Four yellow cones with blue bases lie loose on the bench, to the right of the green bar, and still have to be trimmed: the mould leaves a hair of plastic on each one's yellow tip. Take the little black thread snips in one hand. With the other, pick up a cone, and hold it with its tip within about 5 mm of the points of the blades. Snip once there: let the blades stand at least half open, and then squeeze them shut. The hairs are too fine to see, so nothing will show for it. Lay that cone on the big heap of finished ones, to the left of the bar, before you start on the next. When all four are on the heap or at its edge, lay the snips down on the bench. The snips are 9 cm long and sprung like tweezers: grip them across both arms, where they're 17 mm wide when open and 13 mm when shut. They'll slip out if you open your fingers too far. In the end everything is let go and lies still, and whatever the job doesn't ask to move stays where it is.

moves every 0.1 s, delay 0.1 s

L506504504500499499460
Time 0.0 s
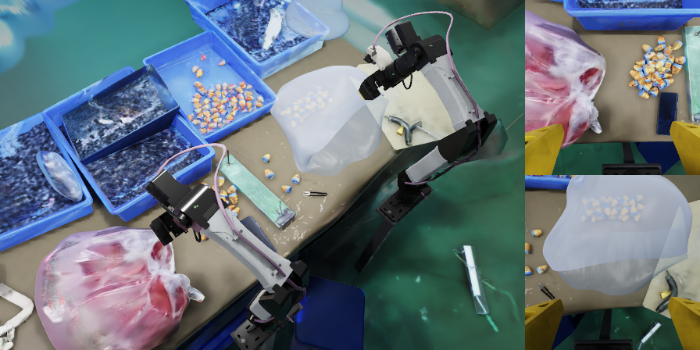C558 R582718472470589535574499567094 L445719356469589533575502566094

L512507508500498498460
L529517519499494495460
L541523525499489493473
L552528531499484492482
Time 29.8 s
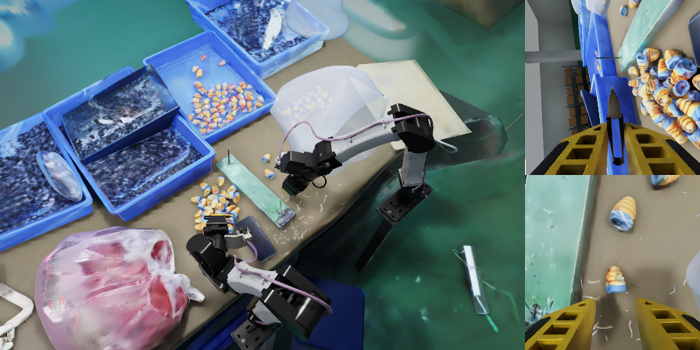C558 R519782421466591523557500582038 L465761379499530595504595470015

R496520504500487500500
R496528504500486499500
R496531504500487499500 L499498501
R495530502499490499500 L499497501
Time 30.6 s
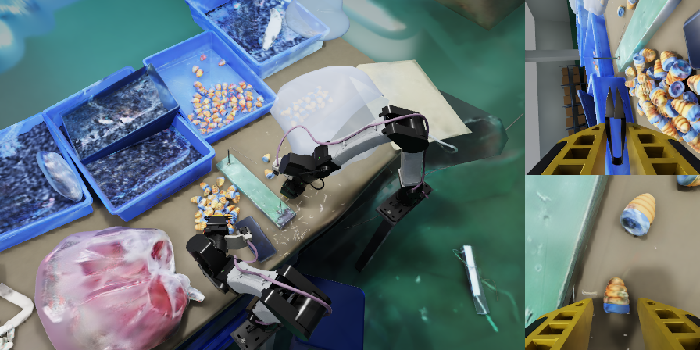C558 R517790422462590520545499589040 L465762379499532595506595469016

R502518501498498498500 L499497501
R503517501498498497500 L499498501
R504516501499498497500
R504515501499498497500
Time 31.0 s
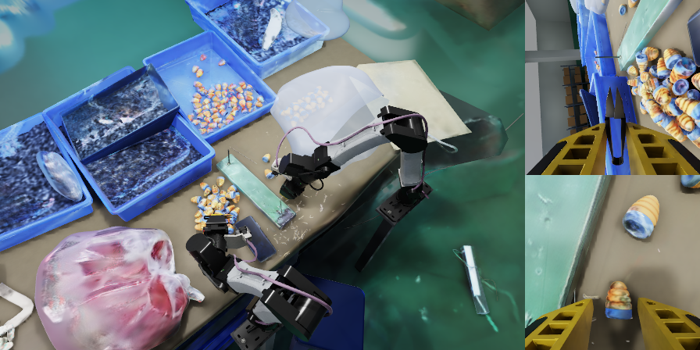C558 R516790422460590519544500590040 L464761379498531595505595469016

R504515501499498497500
R505516501499498496500
R505514501498498496500
R503508500
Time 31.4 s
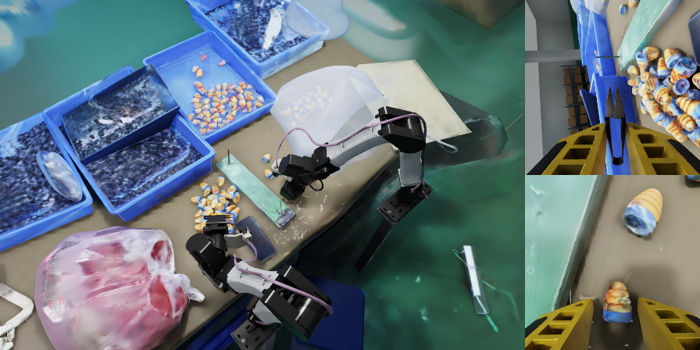C558 R517793422462591519544499590040 L464761379498531595504595469016

R500502499
hold
hold
hold
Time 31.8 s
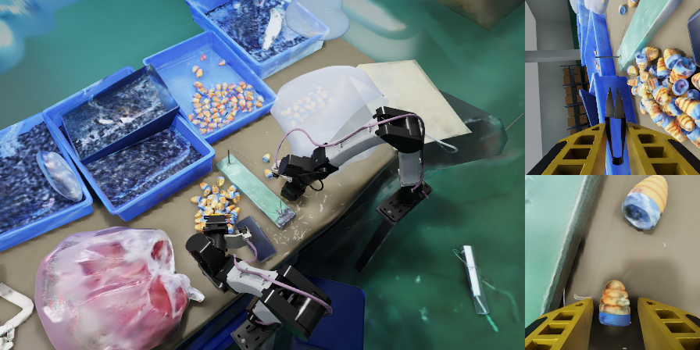C558 R517795422463591517543500590040 L464761379499531595505595469016

hold
R499499500501501501476
R499499500501501501476
R499499500501501501487
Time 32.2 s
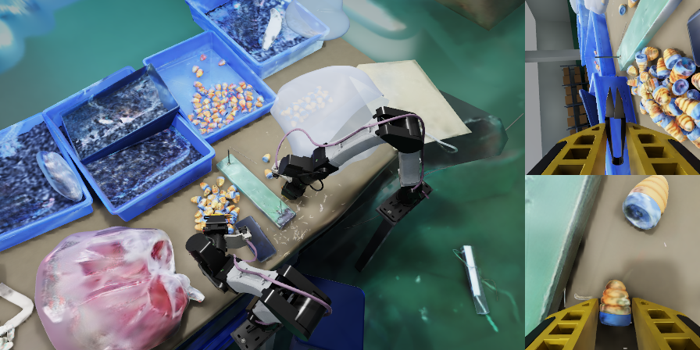C558 R517795422463591517543500591027 L464761379499531595505595469016

R500499501500501500493
R500500501501501500493
R500500501501501500493
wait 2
R498492499500496500490
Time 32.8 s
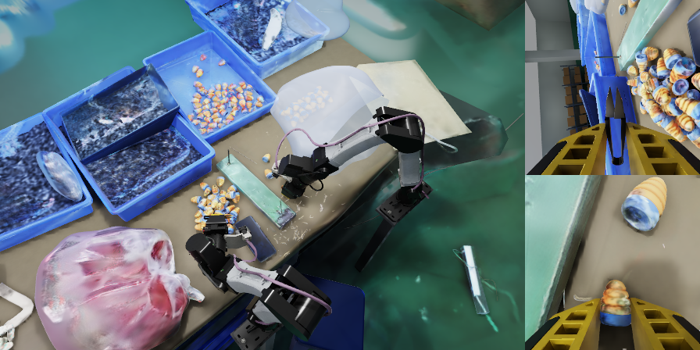C558 R517794422463591518543500590025 L464761379499531595505595469016

R497484496499492500490
R492461490498481500490
R485438482497470501490
R475417471496460505490
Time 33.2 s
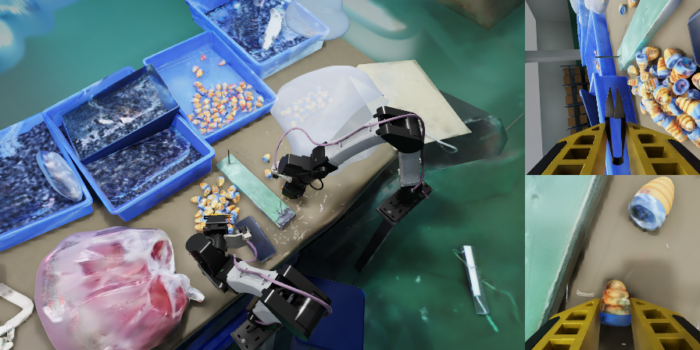C558 R517792421464592515535499594025 L464761379498531595505595469016

R472409463496453507490
R469427450497450507490
R468449439498449506490
R468477434499453505490
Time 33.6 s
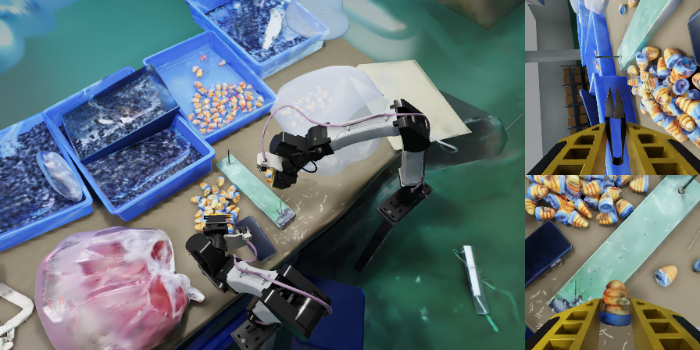C558 R502765413451587497497502600025 L464761379498531595505595469016

R467499434499456505490
R471508443499464504490
R471502452499471506490
R471492460498480506490
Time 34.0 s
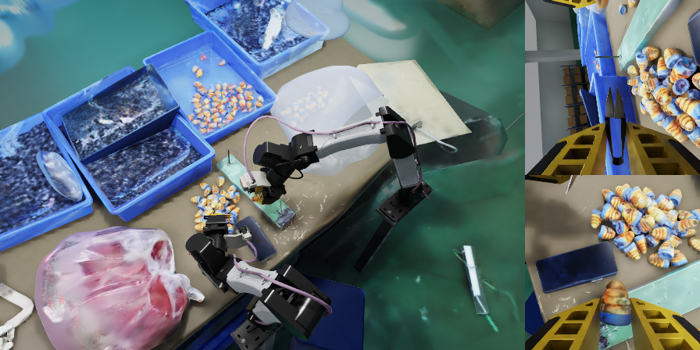C558 R491765395452585479460500592025 L464761379498531595505595469016

R473488465498487505490
R479490471498492503490
R485495476498494501490
R491498482498496499490
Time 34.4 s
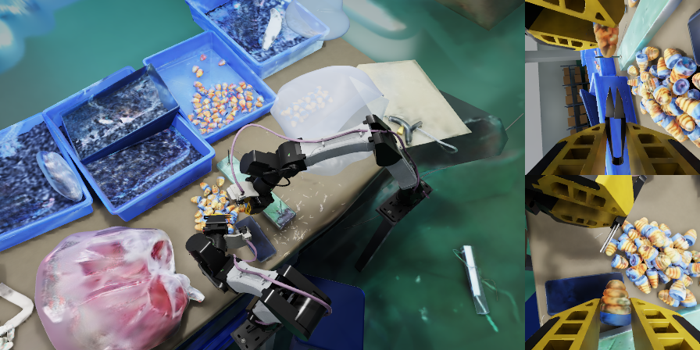C558 R481763386450582474450497587025 L464761379498531595505595469016

R493498486498497499490
R496497490498497499490
R498497491498498499490
R500497492498498499490
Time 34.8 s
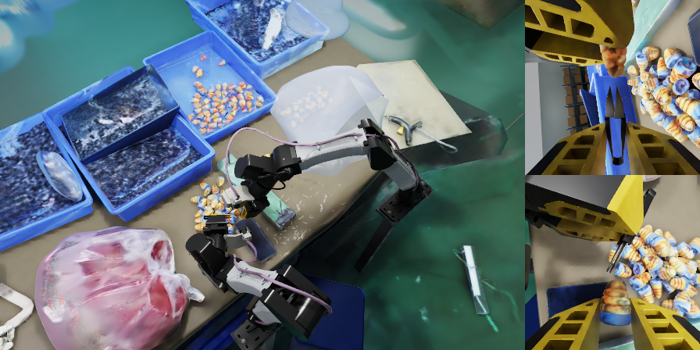C558 R478764384451583473449498586025 L464761379498531595505595469016

R501497492498498499490
R501497492498498500490
R500497493498498500490
R500497493
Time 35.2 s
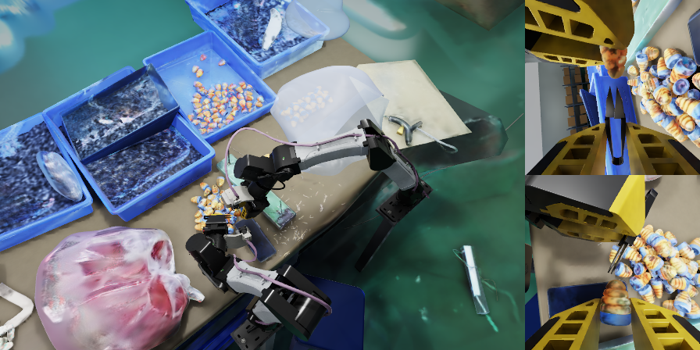C558 R478763383451583473448498586025 L464761379498531595505595469016

R500497495
R501499497
R501500498
hold
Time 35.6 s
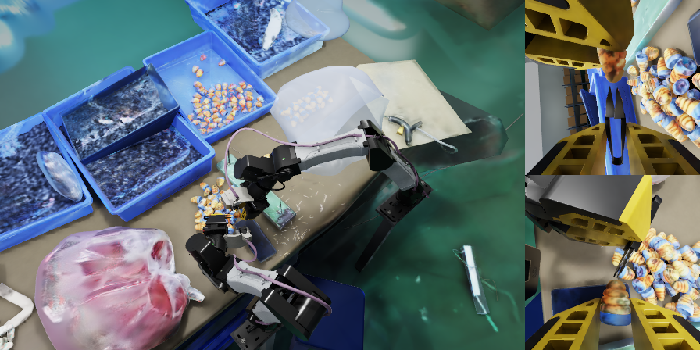C558 R478763382451582471447499585025 L464761379498531595505595469016

hold
hold
hold
L501500500501500500494
L501500500500500500494
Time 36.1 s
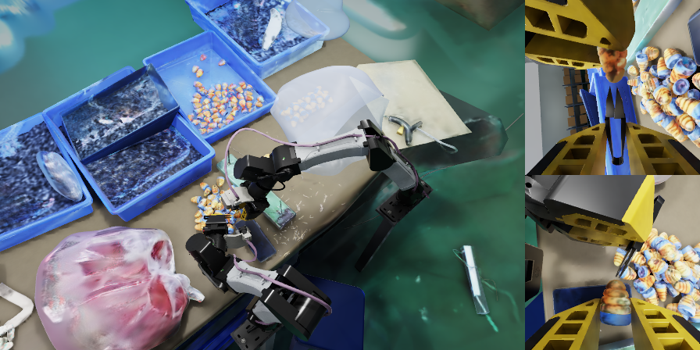C558 R478763382452582470447499585025 L464761379498531595504595469015

L501501499
L501502499
L501502499
L501502499
L501501499
hold
L501501499
L501502499
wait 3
R500502508500501500490
R500503515500503499490
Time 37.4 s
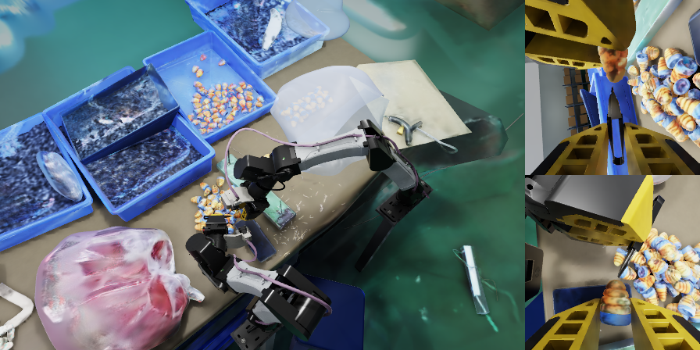C558 R478763382452582470447499585025 L464761379498531595504595469013

R491512527501506498490
R482521536501508498490
R476532540501511497490
R476538537501511497490
R480536528502510499490
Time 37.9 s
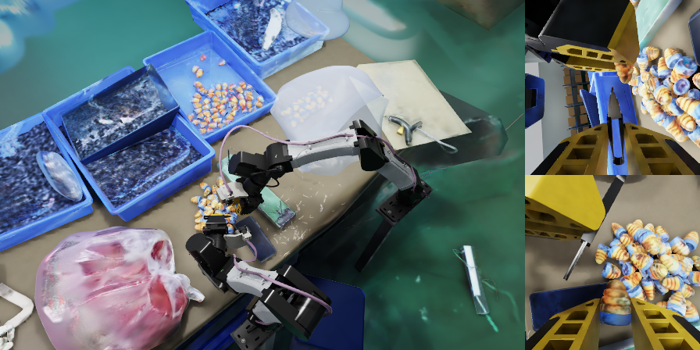C558 R474770390453584474453501588025 L464761379498531595504595469013

R482530520502509501490
R483522516502508503490
R485519515501508503490
R487517515501507503490
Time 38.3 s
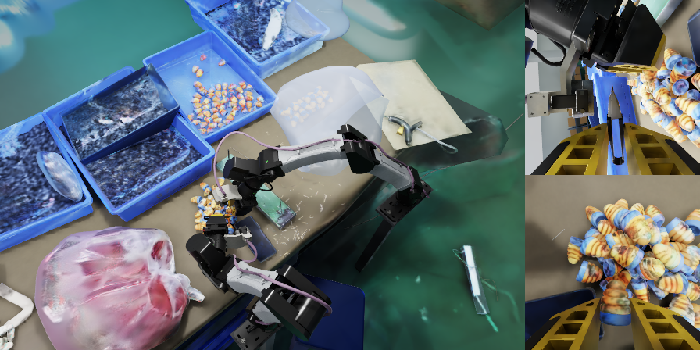C558 R470781394454586478460502591025 L464761379499531595505595469013

R490517514502507502490
R493515513502506501490
R495514512502505501490
R497512511501504500490
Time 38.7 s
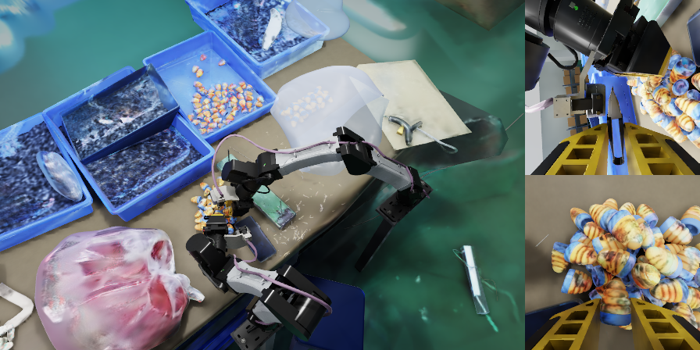C558 R468785396451585480464501593025 L464761379499531595505595469013

R498510510501503500490
R499509510501503500490
R499507510502503500490
R499507510502503500490
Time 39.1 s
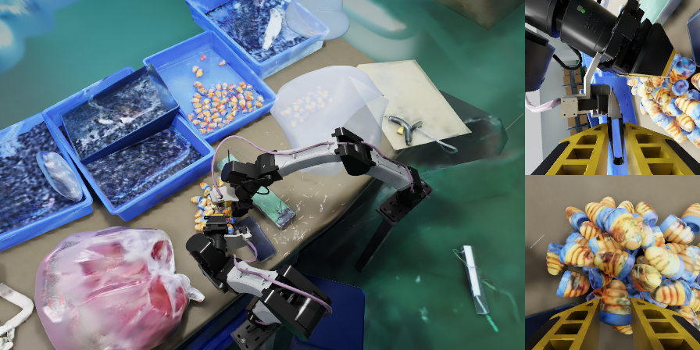C558 R467786396451585481465501594025 L464761379499531595505595469013

R500507510
R500506510
R500506508
R500504506
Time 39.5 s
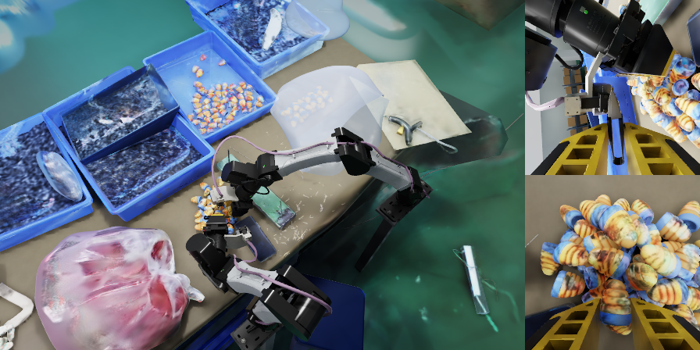C558 R467787397451585482466500594025 L464761379499531595505595469013

R500502503
R500501500
hold
hold
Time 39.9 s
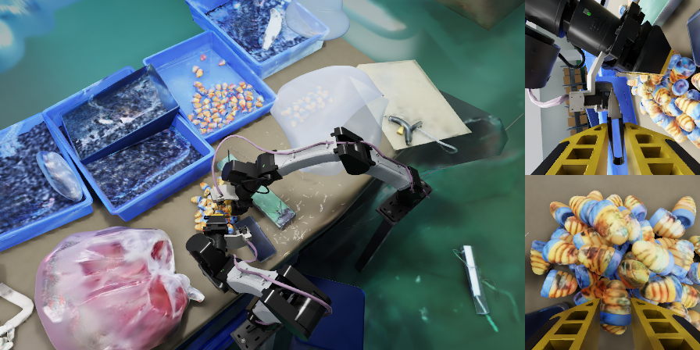C558 R467788399451585484467499594025 L464761379499531595504595469013

R500500499499499500514
R500499499499499500508
R502496501499504499505
R505493503498508497500
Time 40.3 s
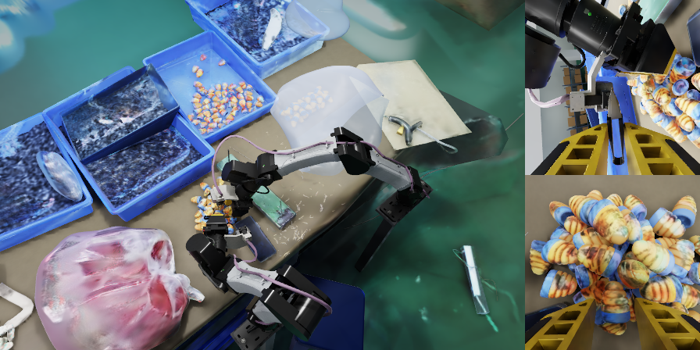C558 R467788399451585484467499595034 L464761379499531595504595469013

R512484511496520494500
R520475518495530491500
R527465525494540490500
R531453531494547492500
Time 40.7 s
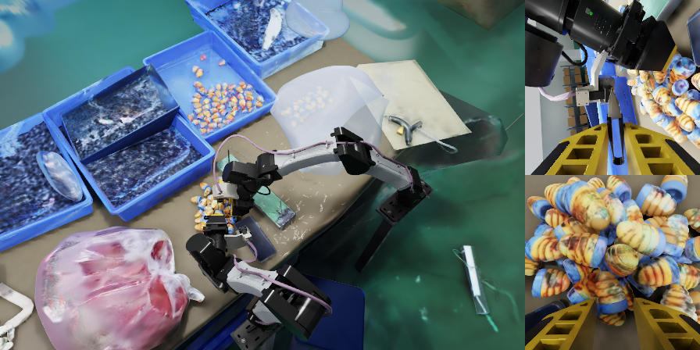C558 R471790401455589489485505599033 L464761379499531595504595469013

R534446536496552495500
R536447540497554497500
R540459543498555498500
R543470545498556499500
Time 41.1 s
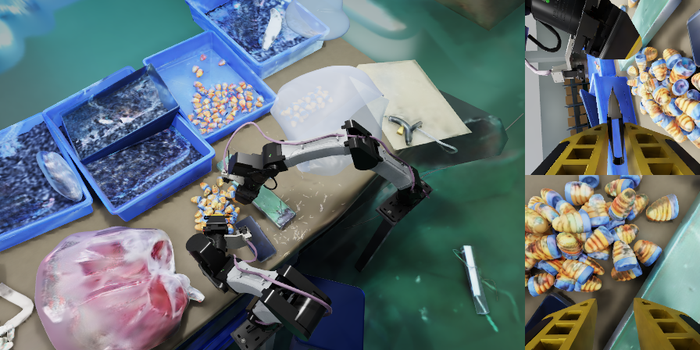C558 R479780410461592505532508594033 L464761379499531595504595469013

R543480544500554501500
R539483542501551504500
R534486538503539506500
R531488536503528507500
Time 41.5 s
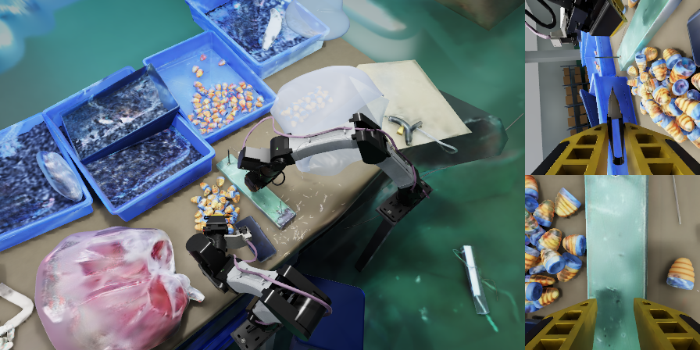C558 R491781422471593522574507567033 L464761379499531595504595469013

R524490533503517507500
R517490530503509508500
R509489523504505508500
R506489518504502507500
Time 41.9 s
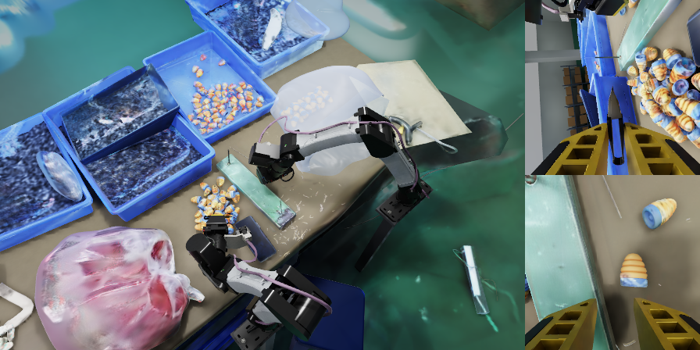C558 R501786431476593527585506552033 L464761379499531595504595469013

R501486513504500507500
R501484511503500506500
R499480509503499506500
R499478507503499505500
